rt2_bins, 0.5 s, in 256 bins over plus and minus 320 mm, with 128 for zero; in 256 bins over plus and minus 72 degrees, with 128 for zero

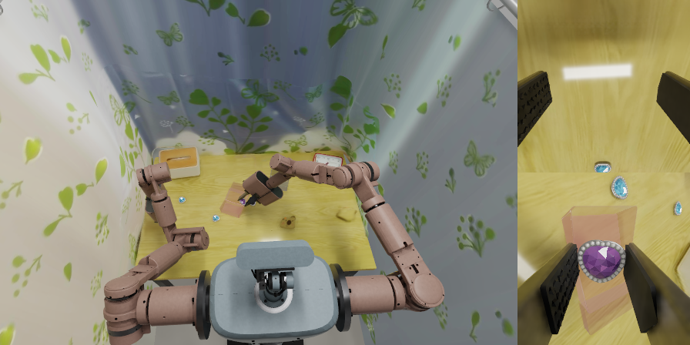R 479 76 92, 4 61 -79, 44 70 56, 33. L 436 420 87, 4 1 -100, 100 1 4, 82. Camera -145 39 1278, 55 -3 -84, -5 -100 0

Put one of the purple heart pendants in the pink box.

0 131 148 126 136 123 141 169 128 128 128 128 128 128 1
